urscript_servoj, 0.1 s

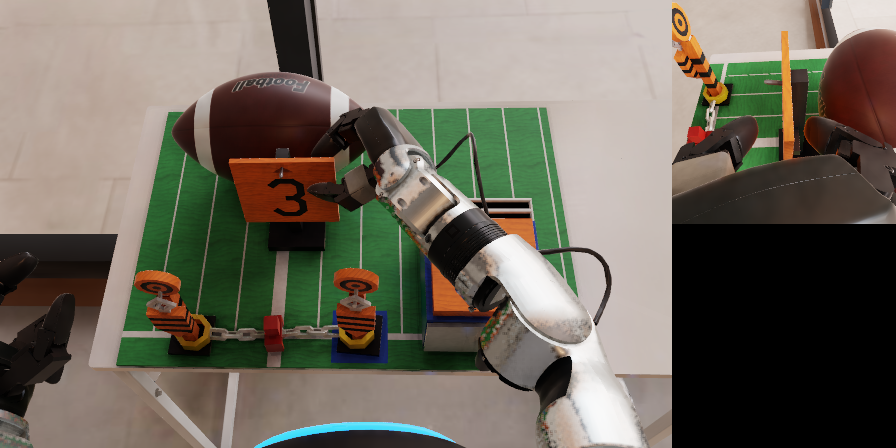R joints -73 -14 54 53 39 35 -11, 433 34 156, 3 83 -56, 100 -7 -5, 36, tips -14 61 129, -14 106 126, -48 44 59. L joints 18 95 -34 -25 -103 -53 22, 269 273 243, 69 -64 33, 70 70 -11, 51, tips 12 56 125, 13 117 133, 47 44 55. Camera 3 -6 757, 52 3 -85, -3 -100 -5
servoj([-1.2773, -0.2363, 0.9430, 0.9193, 0.6728, 0.6139, -0.1944]) # right
rq_move(159) # right
set_thumb([-0.014, 0.061, 0.129]) # right
set_index([-0.014, 0.106, 0.126]) # right
set_middle([-0.048, 0.044, 0.059]) # right
servoj([0.3191, 1.6625, -0.5989, -0.4333, -1.7924, -0.9163, 0.3872]) # left
rq_move(122) # left
set_thumb([0.012, 0.056, 0.125]) # left
set_index([0.013, 0.117, 0.133]) # left
set_middle([0.047, 0.044, 0.055]) # left

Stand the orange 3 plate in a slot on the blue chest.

rq_move(147) # right
set_thumb([-0.013, 0.062, 0.129]) # right
set_index([-0.014, 0.105, 0.126]) # right
servoj([0.3188, 1.6657, -0.5995, -0.4291, -1.7884, -0.9151, 0.3857]) # left
rq_move(105) # left
set_thumb([0.012, 0.057, 0.125]) # left
set_index([0.013, 0.116, 0.133]) # left
